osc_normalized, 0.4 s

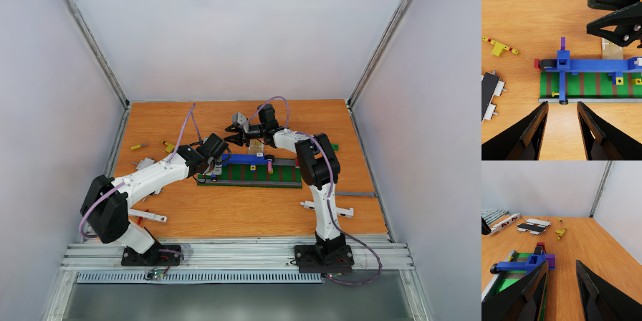R 449 43 129, 9 96 -27, 99 -7 7, 39. L 299 102 141, 51 -4 -86, -5 -100 1, 42. Camera -173 -9 944, 52 0 -85, 0 -100 0

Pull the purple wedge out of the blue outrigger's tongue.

[-0.015, 0.008, -0.010, 0.010, 0.008, 0.010, 0.15, 0.000, 0.000, 0.000, 0.000, 0.000, 0.000, 0.08]
